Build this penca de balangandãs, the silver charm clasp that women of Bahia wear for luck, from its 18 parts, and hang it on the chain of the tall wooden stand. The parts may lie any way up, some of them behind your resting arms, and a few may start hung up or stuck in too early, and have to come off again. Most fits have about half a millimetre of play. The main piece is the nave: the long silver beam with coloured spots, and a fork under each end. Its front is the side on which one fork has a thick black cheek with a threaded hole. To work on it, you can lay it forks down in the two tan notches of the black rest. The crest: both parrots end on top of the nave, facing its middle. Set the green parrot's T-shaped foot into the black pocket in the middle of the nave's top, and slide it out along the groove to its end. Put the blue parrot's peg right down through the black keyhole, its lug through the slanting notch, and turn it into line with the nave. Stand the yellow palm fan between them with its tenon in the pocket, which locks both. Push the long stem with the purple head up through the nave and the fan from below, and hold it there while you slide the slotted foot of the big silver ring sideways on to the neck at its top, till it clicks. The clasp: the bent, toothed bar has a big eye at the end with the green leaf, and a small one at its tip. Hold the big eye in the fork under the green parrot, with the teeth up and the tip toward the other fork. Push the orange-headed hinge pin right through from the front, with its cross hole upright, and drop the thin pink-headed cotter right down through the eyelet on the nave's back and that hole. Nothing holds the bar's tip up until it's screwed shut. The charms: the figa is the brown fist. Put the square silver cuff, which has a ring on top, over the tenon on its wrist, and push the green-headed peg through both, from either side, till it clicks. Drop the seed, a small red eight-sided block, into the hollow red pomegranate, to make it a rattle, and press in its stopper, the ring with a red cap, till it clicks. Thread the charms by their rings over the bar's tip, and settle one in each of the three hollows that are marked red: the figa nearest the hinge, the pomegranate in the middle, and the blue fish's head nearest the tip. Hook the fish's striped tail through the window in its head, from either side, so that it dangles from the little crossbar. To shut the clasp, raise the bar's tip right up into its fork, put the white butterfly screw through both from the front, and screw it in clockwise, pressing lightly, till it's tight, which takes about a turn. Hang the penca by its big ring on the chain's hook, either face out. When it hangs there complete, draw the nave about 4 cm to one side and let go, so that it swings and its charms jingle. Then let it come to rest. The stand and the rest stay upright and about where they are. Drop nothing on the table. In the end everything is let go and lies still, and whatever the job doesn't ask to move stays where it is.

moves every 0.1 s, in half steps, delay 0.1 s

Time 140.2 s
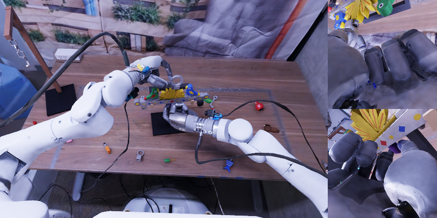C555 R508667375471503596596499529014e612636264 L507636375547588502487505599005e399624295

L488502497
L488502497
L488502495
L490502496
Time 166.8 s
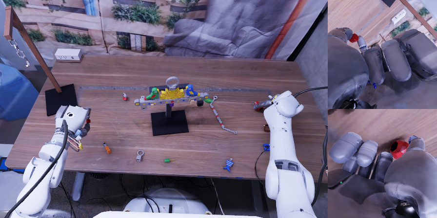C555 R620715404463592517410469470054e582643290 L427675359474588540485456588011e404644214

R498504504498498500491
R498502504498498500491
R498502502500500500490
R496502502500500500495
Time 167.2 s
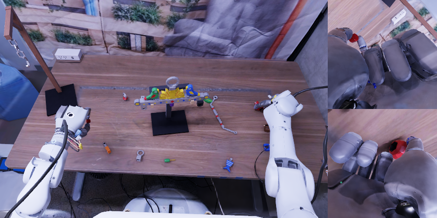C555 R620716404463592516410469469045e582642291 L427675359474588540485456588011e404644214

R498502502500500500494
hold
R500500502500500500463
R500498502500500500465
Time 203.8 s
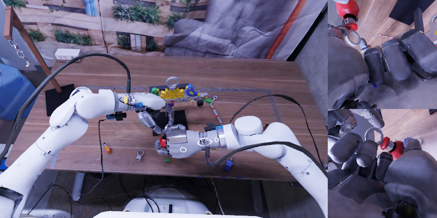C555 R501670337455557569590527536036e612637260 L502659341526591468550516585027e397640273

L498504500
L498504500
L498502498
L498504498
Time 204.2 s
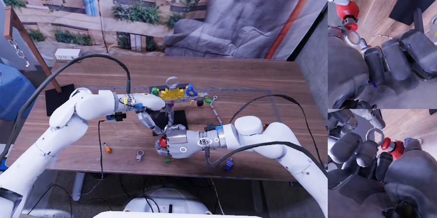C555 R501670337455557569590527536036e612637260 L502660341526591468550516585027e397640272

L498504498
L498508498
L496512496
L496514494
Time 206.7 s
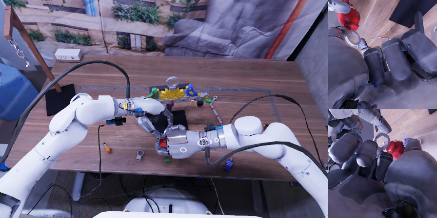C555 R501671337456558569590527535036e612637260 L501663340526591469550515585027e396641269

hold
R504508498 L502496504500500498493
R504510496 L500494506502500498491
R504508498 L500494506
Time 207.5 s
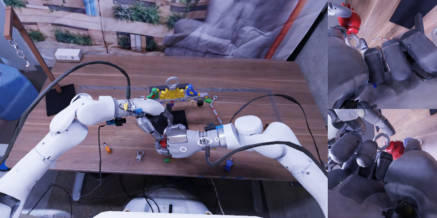C555 R501670338455557569589527536036e612637260 L501664339525591468550516585029e396641269

L494500502500500500509
L494502502500500500513
L494502500500500500510
L494490504498500500505
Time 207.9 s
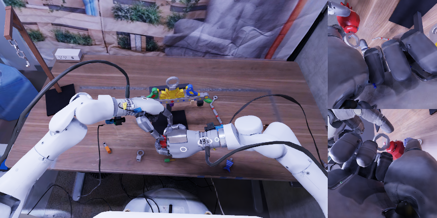C555 R501670338455557569589527536036e612637260 L501664340525591468551515585041e396641270

L490478508
L485454519
L481438525
L485454521
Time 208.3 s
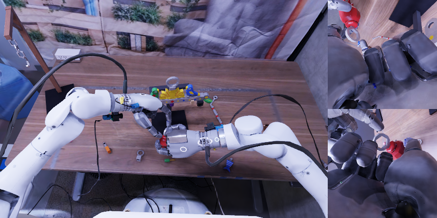C555 R501670338455557569590527536036e612637261 L499658341525591467551517584043e395639271

R508510500504490492490 L465488518500490494500
R516520501507482484490 L441514515493482486500
R514516507509484484490 L437526513489482486500
R514514507509482484490 L434530509487482487500
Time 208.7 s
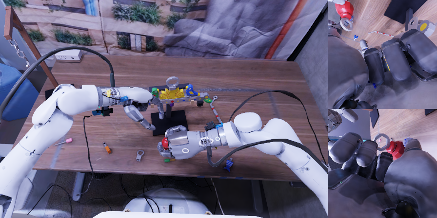C555 R503673338454558567588519543036e613635264 L492654345533589468546515588043e393638268

R516518503511478481490 L432528511489480482500
R516516505509482484490 L438528511489482486500
R514516505509484484490 L438528509489482486500
R518520507511480481490e512458534 L432526511489480482500
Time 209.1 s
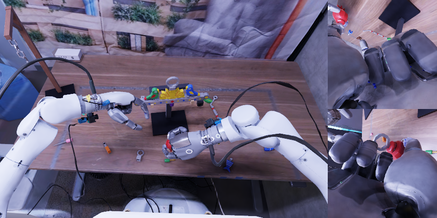C555 R507677338453560565583506555036e613630269 L480658347546582467537516592043e392639257

R516516505509482484490e513456531 L438526509489482484500
R520516507511482483490 L438526509489482484500
R522518505513480481490 L434524511489482482500
R518516505511484483490 L438524511489482486500e499502472
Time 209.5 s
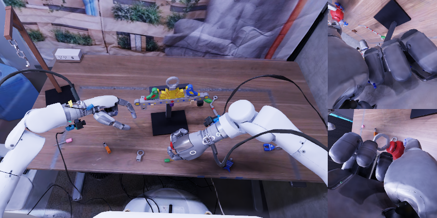C555 R511681339452561563575491565036e615624275 L468661350559574468528518594043e392641250

R518514505511484483490e507460526 L438524511489482484500e501500474
R522516507513482481490e507452528 L434524511489482482500
R526514509511484483490 L438528511489482486500
R524514507511482483490 L440524509489482486496
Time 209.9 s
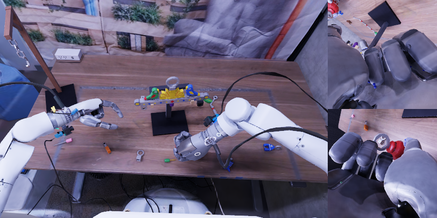C555 R516685340452562563565477572036e616618279 L456665352571565472518522596043e393642246

R528518509513482479490 L434522511489480482500
R522514507511486483490e503462520 L440524511491482484500
R520510505511484483490e503456522 L440526509491482484500
R530512509513482479490 L434524511489482482500
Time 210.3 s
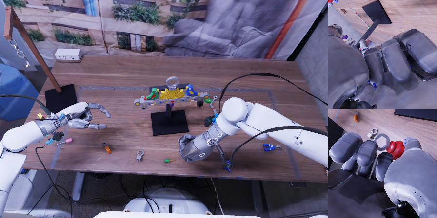C555 R521688342453562563553464576036e616614282 L444669355581555478509526596041e394644243

R526510507511484483490 L440522511489484484500
R524510505511484483490 L441520513491482484500
R530512509515484479490 L437518515491480482500
R526510507513486481490 L442520511491484486500
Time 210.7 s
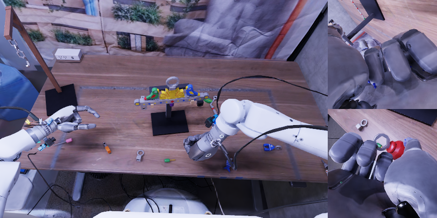C555 R527691344455563563539450577036e616608284 L433672357589543485501532595041e396646242

R528510505513484479490 L470512505496492494500
R536512508517480473490 L490502502
R539514510517478471490
R536514508517476471490
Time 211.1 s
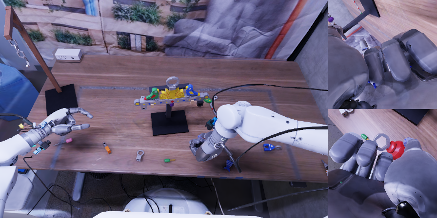C555 R534694346458563565521437575036e615601288 L427675358591539488497534594041e397646243

R536512508517476471490
R538510508517476469490
R538508508517476469490
R534508506517476469490
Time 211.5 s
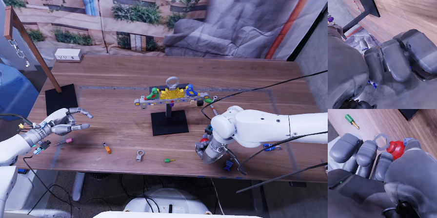C555 R541697348460563566497427568036e609587296 L427675358591539488497534594041e397646243

R530508507517474469490e432428551
R526508505517474469490e426438549
R526508503517474471490
R522508499517474471490
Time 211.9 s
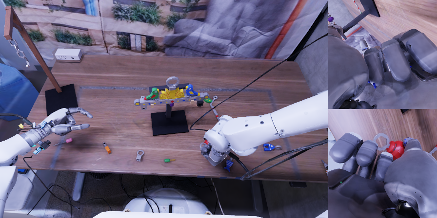C555 R546699350462563567471423556036e597575306 L427674358591539488497534594041e397646243

R518510497515472471490e414474540
R514510497515472473490
R516508499515472473490
R512510495515472473490e401506528
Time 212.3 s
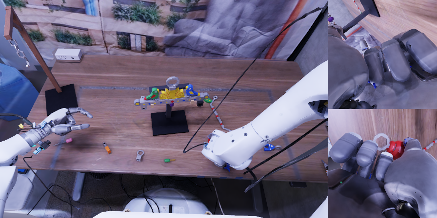C555 R550701351461562568447425539036e581572313 L427674358591539488497534594041e397646243

R508512494515472473490e395516525
R508512494515472471490
R508512492515472473490
R508514492515472473490
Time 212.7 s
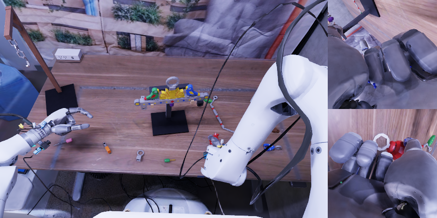C555 R551702351460561568429433519036e562575317 L427674358591539488497534594041e397646243

R510520490513474475490e404554498
R508526492511476477490e406560492
R500530498507484488490
R500534498502494496490
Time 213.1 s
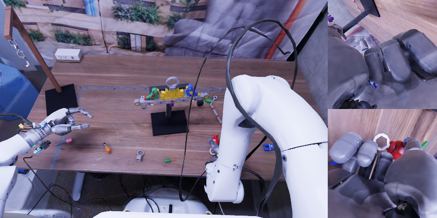C555 R552705350458562567418443501036e546585317 L427674358591539488497534594041e397646243

R504530498
R502524498e474522493
R500516498e470514491
R490512500
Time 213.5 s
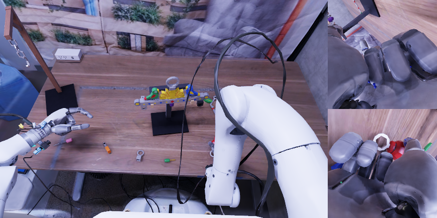C555 R553710350459562567417444500036e543591316 L427674358591539488497534594041e397646243

R496514500
R500516498
R500518498
R500512500
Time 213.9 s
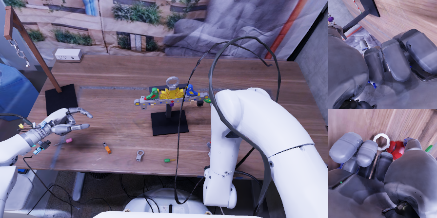C555 R553713350458562567417444499036e541593316 L427674358591539488497534594041e397646243

R500506498
hold
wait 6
R500482500
R500466500
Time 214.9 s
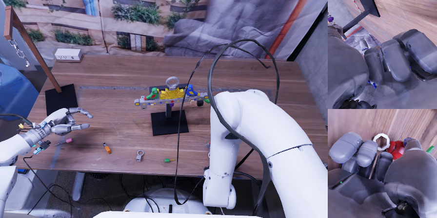C555 R553714350458562566417444499036e541593316 L427674358591539488497534594041e397646243

R496442496500502502490
R490428490498504504490
R490448494
R473476479494508510490
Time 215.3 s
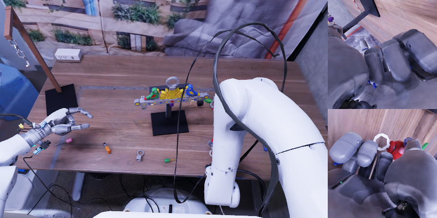C555 R552704348458562566418443501036e542585316 L427674358591539488497534594041e397646243

R458496454489514519490
R452500450487514519490e510476502
R450498452487514519490e508478500
R442496453487514523490
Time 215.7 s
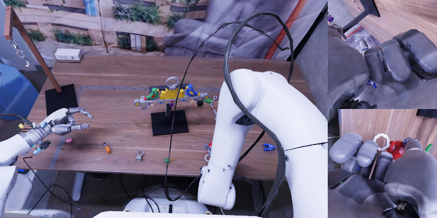C555 R546703341458562566424436512036e545580317 L427674358591539488497534594041e397646243

R446498452487514521490
R448498450485518521490
R442496447483520523490e518484501
R450496458487514521490e506482500
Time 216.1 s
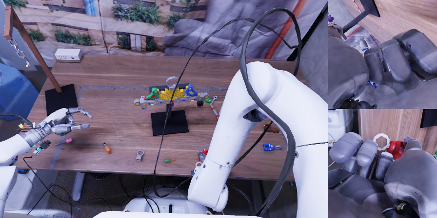C555 R537702331458563565435429527036e550578317 L427674358591539488497534594041e397646243

R444488466487514523490
R446484462483522525490
R442480461481526527490
R442478465481526527490e530466497
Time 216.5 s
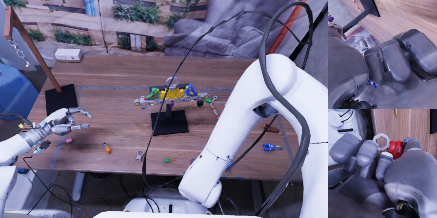C555 R527700323457563564451424543036e555574317 L427674358591539488497534594041e397646243

R447476470481528527490e528456493
R446466490485528527490
R452464498485528527490
R456464496483528527490
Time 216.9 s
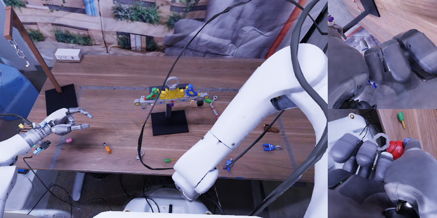C555 R518696317458565564475424561036e563569316 L427674358591539488497534594041e397646243

R462464500483528525490
R464464502485528525490
R466462508485530527490
R468462509485530527490
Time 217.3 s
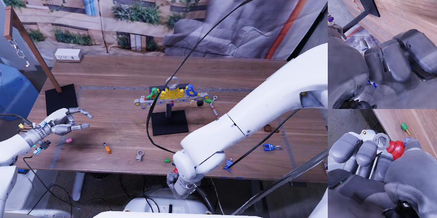C555 R512690316460566564500431572036e576567314 L427674358591539488497534594041e397646243

R473464513485530527490
R475466517485528527490
R479468519485528527490
R481470519485530527490
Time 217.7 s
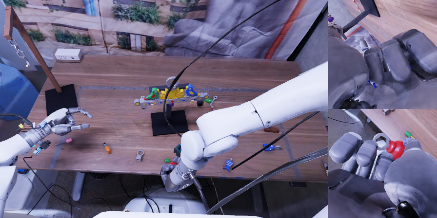C555 R507684318461566564527441576036e589568309 L427674358591539488497534594041e397646243

R485474519487526525490 L530494495504506498500
R489478519489520521490 L558486489508512496500
R491480516489518519490 L577484484510514496500
R495488512495512512490 L550490490506510498500
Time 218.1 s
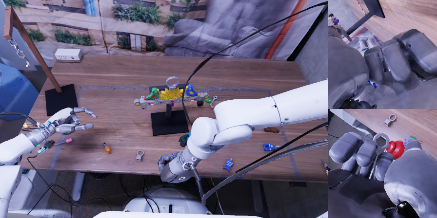C555 R504679321461566565547454575036e599570304 L433673357591538486502531595041e398648243

R495488514495512514490 L549492488504510496500
R493486514491514516490 L561488487506512496500
R495486518491518518490 L577484482508514494500
R497490512495512512490 L552490490506510496500
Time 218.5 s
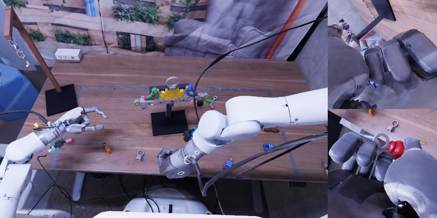C555 R503677323461565565559463572036e605573300 L444670355591536480510527596041e400649243

R499492514493510512490 L550492490506510496506
R497490516491514516490 L561488487508512496506
R499488524491518518490 L577484482508514494500
R501492512493510512490 L552488490504508496500
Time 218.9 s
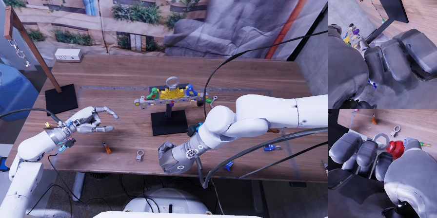C555 R503675326460565565568474568036e609576296 L455668352591534475518522596044e403652244

R501492514493510512490 L550490490504508494500
R499490518491514516490 L561488487506512494500
R501490524489518521490 L577484482508514492500
R501494516493512512490 L552488490506510494500
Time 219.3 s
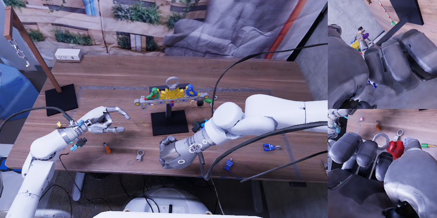C555 R503673329459564565576485564036e613579292 L466665350590531471525517595044e406654245

R503494516493510512490 L550488490504508494505
R499490518493512516490 L561488487506510494505e513508513
R501490524491516518490 L571486483506512492500
R501494514493510512490 L551490488504510494500
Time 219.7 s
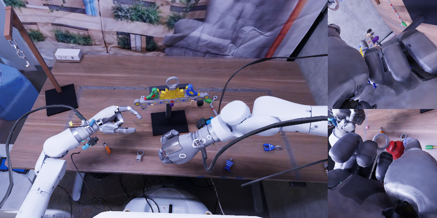C555 R503672333457564564582496558036e616582289 L477663348590528466532513594047e409656247

R501496514494508510490 L542496490502506496500
R499494512495508512490 L538500488
R501494512494508510490 L537502486502504498500
R500494510496508508490 L529502487
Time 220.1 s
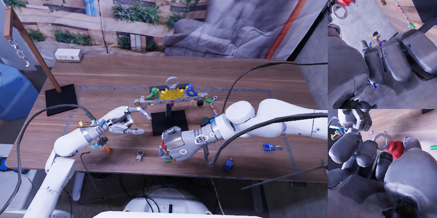C555 R503671335456563564585505553036e617584287 L485662346589527463535510593048e412657248

R498494510498506506490 L526504491
R498494508498504506490 L520502493
R498494508498504506490 L520504491500502498500
R500494508498504506490 L518504491
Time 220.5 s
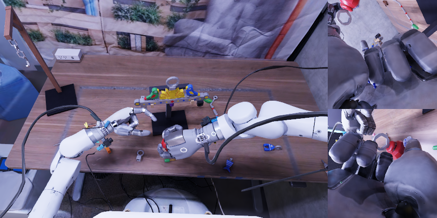C555 R503671336456563564586510549036e618585286 L489662345589526463536509593048e413658248

R500494508498504504490 L518504493
R498494508498504504490 L516502493500502500500
R498494506 L512502493
R500496504 L506502496
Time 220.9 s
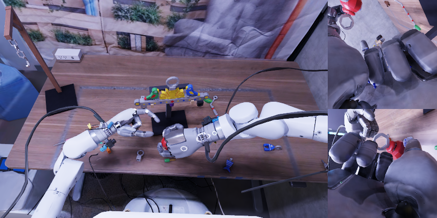C555 R503670336456563564587512547036e618586285 L491662344589526462537509593048e414659247

R500496504 L504502498
R498496504 L504502498
R498496504
R500496502
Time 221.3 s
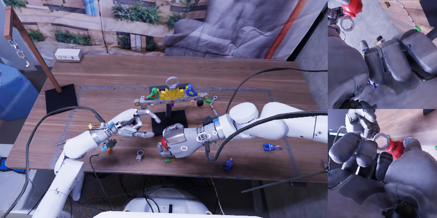C555 R503670337456563564587513547036e618586285 L492662343589526462537509592048e415659247

hold
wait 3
L516502493500502498500
L527504487
L529506485502502498500
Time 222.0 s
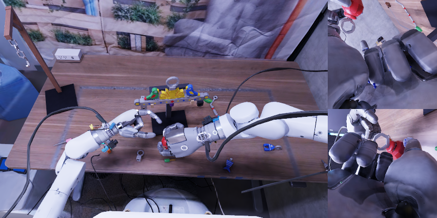C555 R503670337456563564587513547036e618586285 L494662343589525461538508592048e415659247

L523504487
L514504491
L512506493
L512506493
